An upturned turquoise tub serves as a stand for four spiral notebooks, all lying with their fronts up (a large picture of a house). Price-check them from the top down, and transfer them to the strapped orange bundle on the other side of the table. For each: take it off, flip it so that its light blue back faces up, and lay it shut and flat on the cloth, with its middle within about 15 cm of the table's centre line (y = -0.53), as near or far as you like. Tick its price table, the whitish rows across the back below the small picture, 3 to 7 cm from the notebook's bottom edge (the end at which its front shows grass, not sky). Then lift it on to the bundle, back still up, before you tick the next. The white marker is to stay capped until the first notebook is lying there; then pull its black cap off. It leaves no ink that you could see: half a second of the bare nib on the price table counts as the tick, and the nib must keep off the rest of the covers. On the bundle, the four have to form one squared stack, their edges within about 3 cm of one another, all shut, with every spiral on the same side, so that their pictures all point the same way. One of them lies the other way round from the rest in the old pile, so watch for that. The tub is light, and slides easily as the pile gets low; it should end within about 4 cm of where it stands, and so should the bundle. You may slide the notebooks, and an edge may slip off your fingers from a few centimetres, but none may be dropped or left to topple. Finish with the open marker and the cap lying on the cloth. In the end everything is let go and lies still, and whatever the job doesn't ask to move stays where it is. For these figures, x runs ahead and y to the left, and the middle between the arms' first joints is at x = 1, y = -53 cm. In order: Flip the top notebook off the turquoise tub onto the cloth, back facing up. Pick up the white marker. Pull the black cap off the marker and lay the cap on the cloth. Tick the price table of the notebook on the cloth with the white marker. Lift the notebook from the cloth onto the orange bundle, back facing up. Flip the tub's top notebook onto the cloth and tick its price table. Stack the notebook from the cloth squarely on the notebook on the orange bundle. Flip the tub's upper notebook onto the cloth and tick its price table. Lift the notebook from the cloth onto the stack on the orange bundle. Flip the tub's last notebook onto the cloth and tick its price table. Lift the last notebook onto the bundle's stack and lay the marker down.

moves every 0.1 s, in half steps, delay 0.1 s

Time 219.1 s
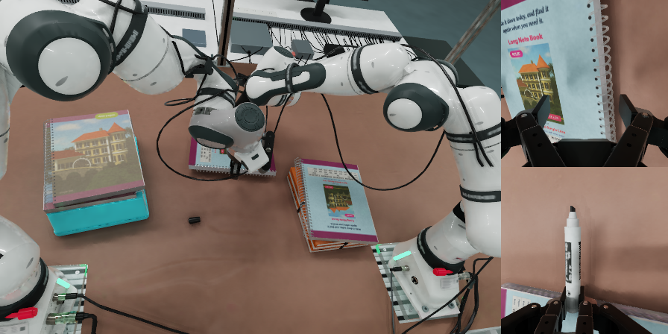C552 R524716453468595499595532502016e618597379 L528706404504593537493537408079e444571340

R509498427488498496490e505466479 L476472527519464470494
R511500427490498497490 L481484503516490460494
R511500429490498497490 L486492486515508454500
R512500433490498497490 L486492474516524462500
R513502437490500497490 L488490470518532472500
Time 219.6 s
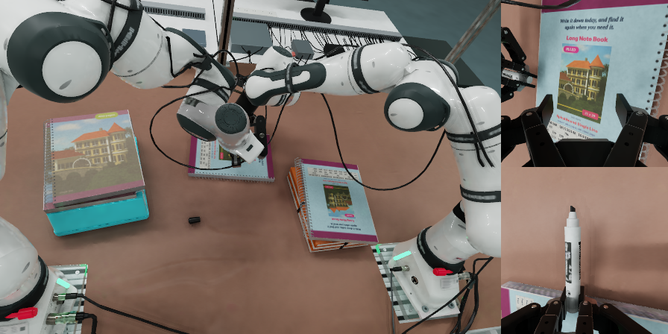C552 R524716451468595498595532502016e618597378 L527701413522584550514548414073e443570338

R513502439490500497490 L501484468525538496500
R513502439490500497490 L515478470531542511500
R513502439490498497490 L524474475533532525500
R513502439492498497490 L521474483534520531500
R513502439492498497490 L510480485530500543500
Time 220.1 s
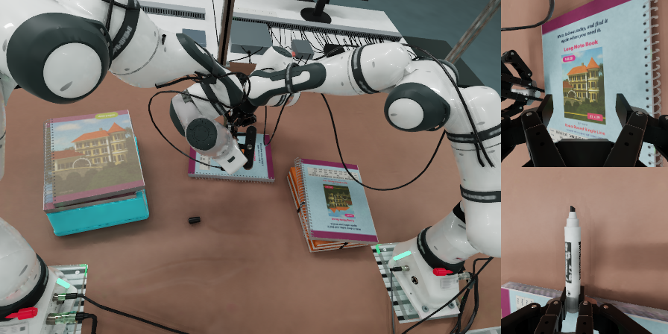C552 R524716451468595498595532502016e617596378 L528700411531577556496560420073e444569337

R513502439492498497490 L494486483525482548500
R513500439492498497490 L482490483520470539494
R513502439492498497490 L477490480520464527494
R513502439492498497490 L474492484520462501494
R513500439492498497490 L474494486519460481500
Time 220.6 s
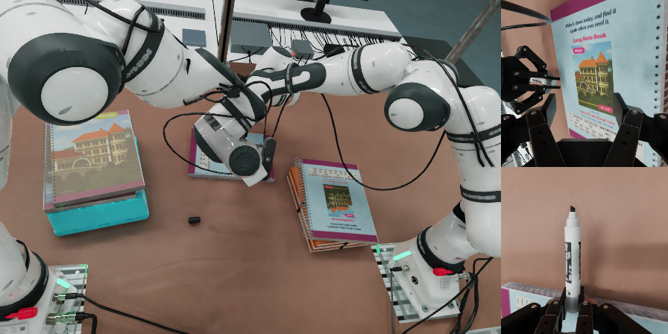C552 R524716451468595498595532502016e617596378 L529697410504570572494572431067e451569330

R513500439492498497490 L477498491519474466500
R513502439492498497490 L477502493522490463500
R513500439492498497490 L481502493526514463500
R513500439492498497490 L483498489527530466500
R513502439492498497490 L488496484529536482500
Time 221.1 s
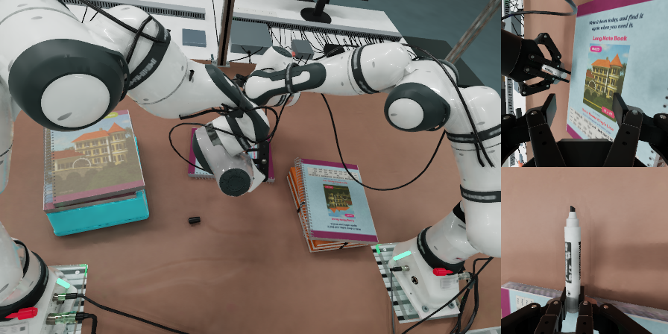C552 R524716451468595498595532502016e617596378 L528697412513558580514579441067e452569329

R515502440492498497490 L493490481531536498500
R515502440492498497490 L501484482536530517500
R515502440492498497490 L509482481540524528500
R515500440492498497490 L511488481538504528500
R515500440492498497490 L508498485535486525500
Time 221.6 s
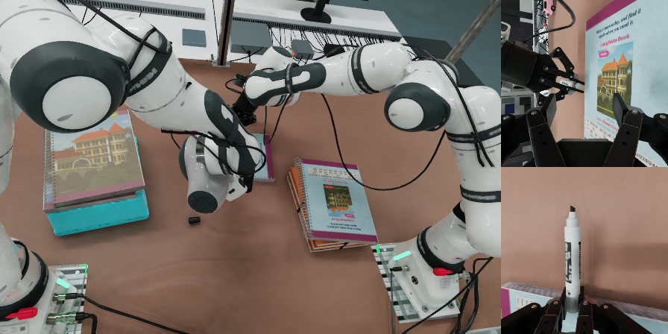C552 R524716451468595498595532502016e617596378 L527695412525540588500591459067e454570328

R515502440492498497490 L501512490528466518500
R515502440492498497490 L501522494522456513500
R515502440492498497490 L509524497515464508500
R515500440492498497490 L510526501509474505500
R515500440492498497490 L506524503505484505500
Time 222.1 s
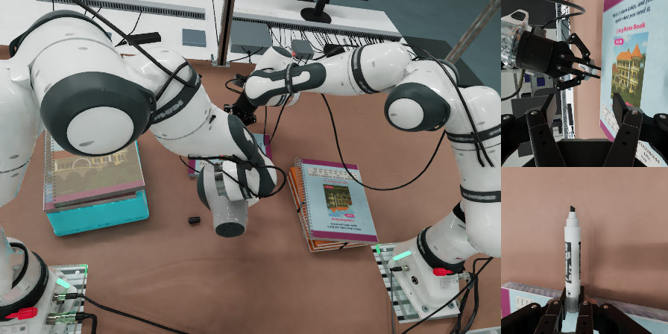C552 R524716451468595498595532502016e617596378 L527695410504527596501596473067e462575326

R515502440492498497490 L502518502501490504500
R515502440492498497490 L500512498501494506460
R515500440492498497490 L503508494499496506460
R515502440492498497490 L501508494499496506460
R515502440492498497490 L503508494499498504460
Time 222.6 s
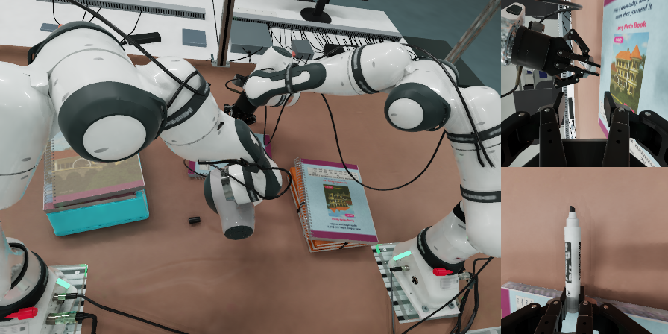C552 R524716450468595498595532502016e617596378 L526696411500526597501597474031e465578327

R515500442492498497490 L503508494500498502470
R515500442492498497490 L502506498500500502477
R515500442492498497490 L500504500500500500493
R515500442492498497490
R515502442492498497490
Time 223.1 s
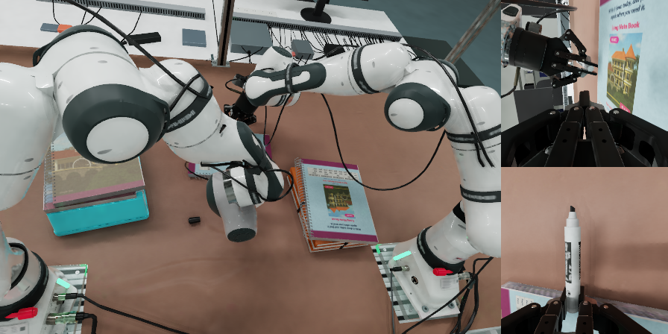C552 R524716450468595498595532502016e617596378 L527697411499526597500597474001e466579327

R515502442492498497490
R515500442492498497490
R515500442492498497490
R515500442492498497490
R515502442492498497490
R515500442492498497490
R515500442492498497490
R515500442492498497490
R515500442492498497490
R515500442492498497490
R515500442492498497490
R515500442492498497490
R515500442492498497490
R515502442492498497490
R513502443492498497490
R511502451492498497490 L501504494490500499540
R508502459492498497490 L499508490480500499540
R505502468492498497490 L499516482462500498540
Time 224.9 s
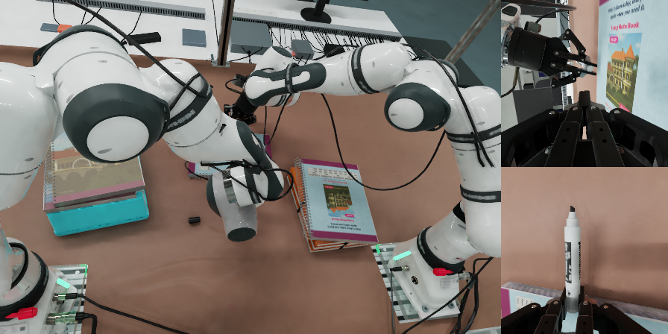C552 R524716450468595498595532502016e617597378 L527698410499529596501596471016e464578328

R503504478492498497490 L496518475447498500540
R500504488492498497490 L492516471437498503540
R496504497492498497490 L491512468435500502535
R496506499494500499490 L491514466433500502522
R496506501 L491520464433500502508
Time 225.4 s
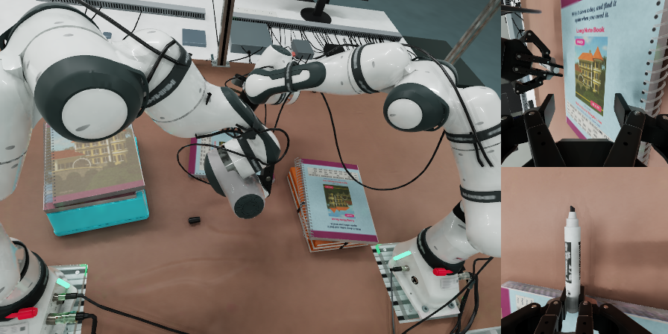C552 R524716450469595495595531502016e617597379 L528703405499562578503578438078e456573331

R496504501 L494526461433502502500
R498504502 L498528461433502500500
L502530462437502499500
L505528466439502499500
L508530475454504499500
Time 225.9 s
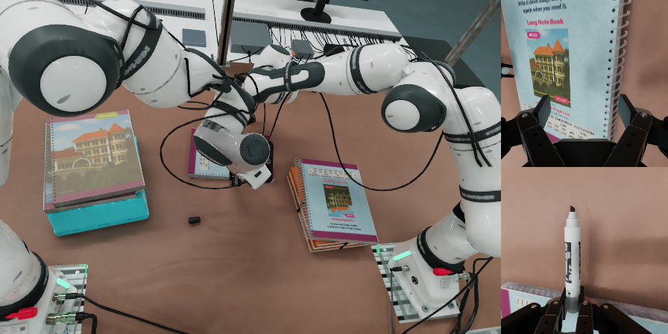C552 R523716450469595494595531502016e617598379 L525708398498589545504545411078e448570335

L513532484466504499500
L515540492480504499500
L517546494486502498500
L519548497490502499500
L518544501492502499500
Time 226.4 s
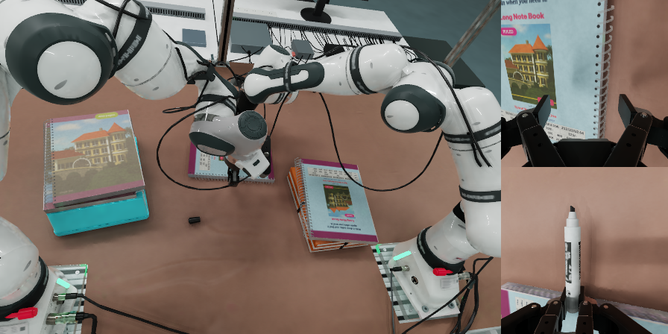C552 R523716450469595494595531501017e617599379 L525711397499594533504533406078e445571339

L515538506494502499500
L513534508
L511530510
L511528510
L511524508
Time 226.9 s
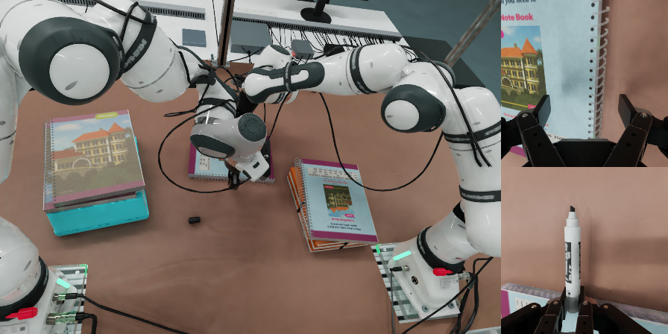C552 R523716450469595494595531501017e617599379 L526714397499595531504531405078e447574341

L511522508
L511520506
L511518506
L511518506
L511518506
L509518505
L508514503
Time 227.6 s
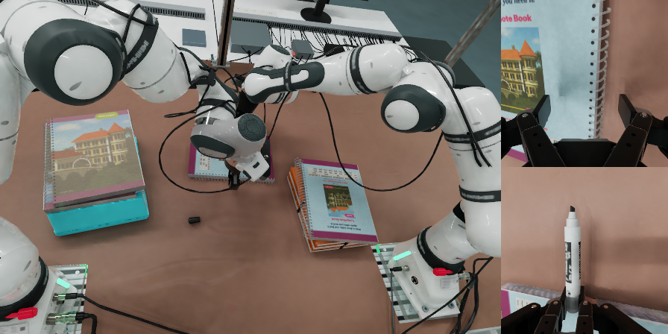C552 R523716450469595494595531501017e617599379 L526716398499595531504531405078e447575342

L506508501
hold
L500496500
L498494502
L496494501
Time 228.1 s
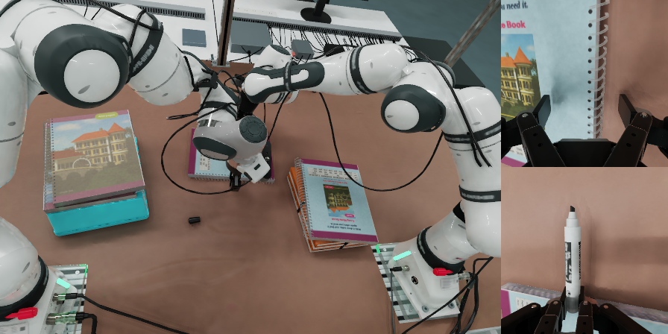C552 R523716450469595494595531501017e617599379 L528718398500595530503530405078e448576343

L496494501
L496494499
L496494499
L496494499
L496494499
L496494499
L496494499
L496496499
L496496499
L494498497
L494498497
L494500497
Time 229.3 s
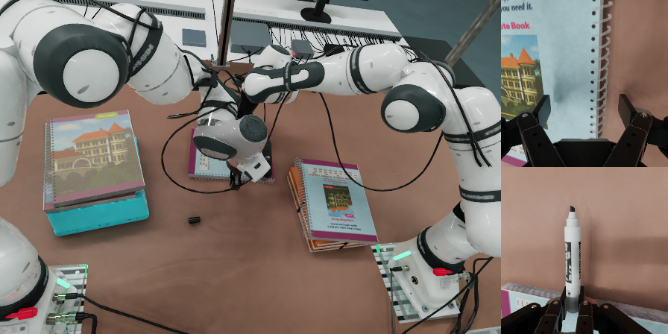C552 R523716450469595494595531501017e617599379 L527717398500595531503531405078e448576343

L494500497
L495500495
L495502495
L494504497
L496506497
L498506500
L498508502
L500508502
L502510502
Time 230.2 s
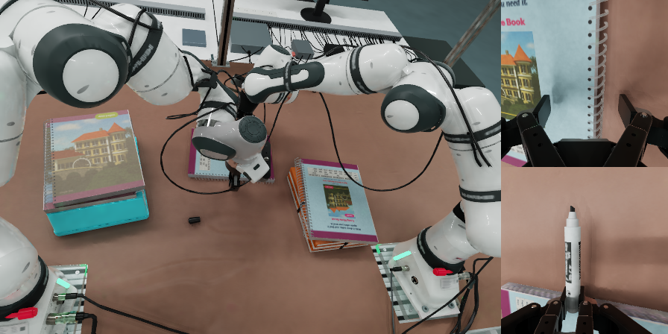C552 R523716450469595494595531501017e617599379 L527718398499595530503531405078e448576343

L502512500
L504514501
L506514501
L506516501
L508518501
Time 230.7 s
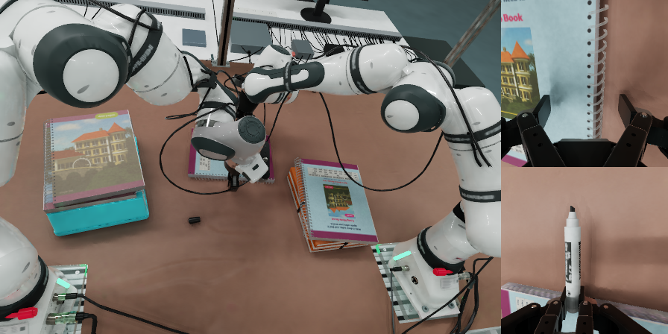C552 R523716450469595494595531501017e617599379 L526718398499595530503530405078e448576343

L508520501
L510520501
L512522502
L512524500
L500500500500500500500
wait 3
R500500498
hold
R501500492 L500502500
R500500486
R501500478 L502504502
R502500472 L503504507
R503500464 L504504511
R502500458 L506504517
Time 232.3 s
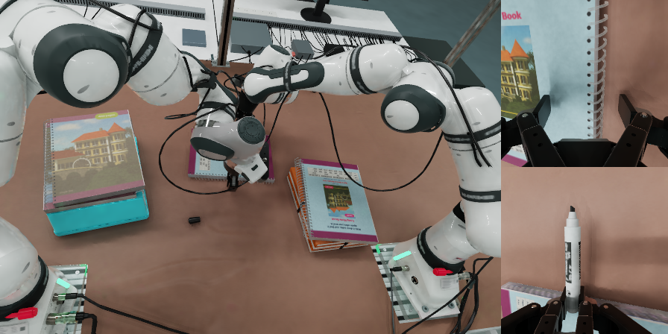C552 R523716450468595494595532501017e617598379 L525718398498595531502531405078e448576343

R504500448 L509504522
R507498440 L512504526
R508498434 L516504527
R508500430 L520506527
R508500430494498497490 L522506530498498498500
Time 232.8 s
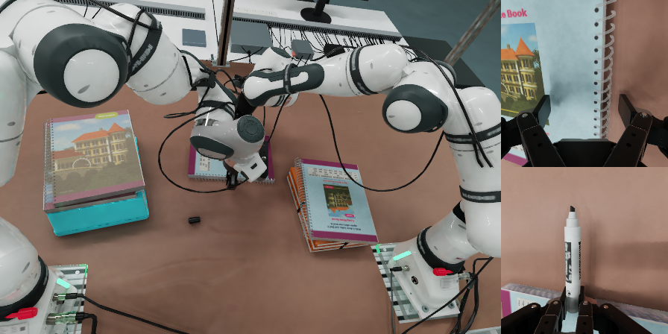C552 R522716450468595498595532502017e617597378 L525718399498595531502531405078e448576343

R508500430492498497490 L523506534
R508500430490498497490 L523506534
R508500430490498497490 L523506534
R508500430490498497490 L523506534
R508500430490498497490 L523506534
R508500430490498497490 L523506534
R508500430490498497490 L523506534
R508500430490498497490 L523506534
R508500430490498497490 L523506534
R508500430490498497490 L523506534
R508500430490498497490 L523506534
R508500430490498497490 L523504536
R508500430490498497490 L523500536501496496500
R508500430490498497490 L521488537501492494500
R508500430490498497490 L518478539501486494500
R508500430490498497490 L516464541501482492500
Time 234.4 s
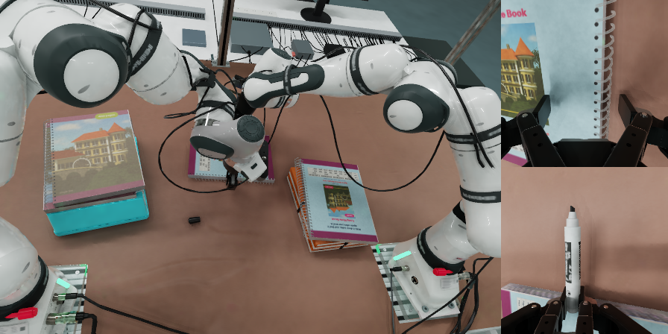C552 R522716450467595498595533502017e617597378 L525718399498595530502530405078e448576343

R508500430490498497490 L516450545501478490500
R508500432490498497490 L513436548504478488500
R508500434490498497490 L510426552504478486500
R508500434490498497490 L510428554506484473500
R508500434490498497490 L506434555506492458500
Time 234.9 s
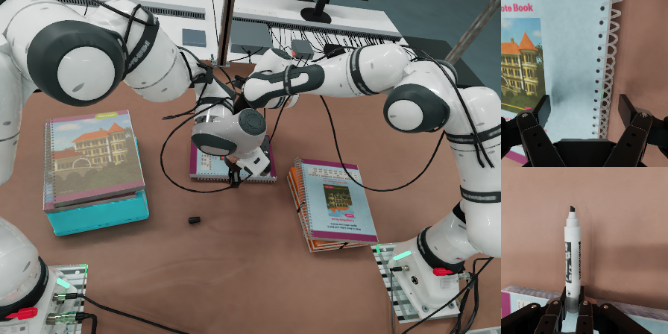C552 R522716449467595498595533502017e617597378 L526714399500596528511528405078e446574343

R508500432490498497490 L504446555506502446500
R508500434490498497490 L498454554509510443500
R508500432490498497490 L496460552514522460500
R508500432490498497490 L501462551519530479500
R508500432490498497490 L509460550524534502500
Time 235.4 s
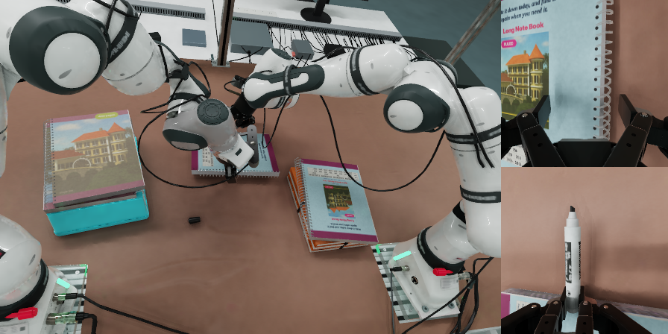C552 R522716449467594499594533502016e617597378 L528710399529592527508526404078e441572343

R508500432490498497490 L519456551528534514500
R510500433490498497490 L519454551528520532500
R510500435490498497490 L516456553525506546500
R510500435491498495490 L516456555523488548500
R510500435491498495490 L518454555520476541500
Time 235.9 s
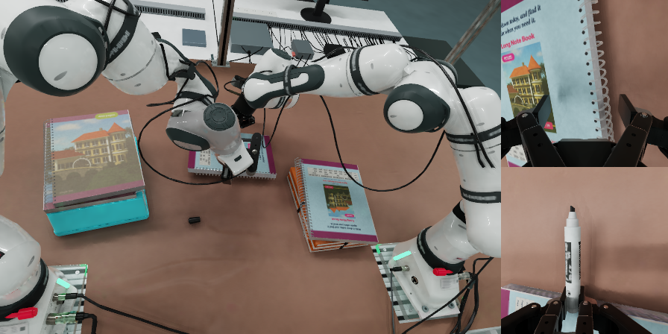C552 R522716449467594499594533502016e617597377 L526709399514593533488535407078e442570340

R510500433491498495490 L512458552517462519500
R510500433491498495490 L508462552516450498500
R510500435491498495490 L505468549518452476494
R509500437490498497490 L501470549519460464494
R509500437490498497490 L503468549523484453495
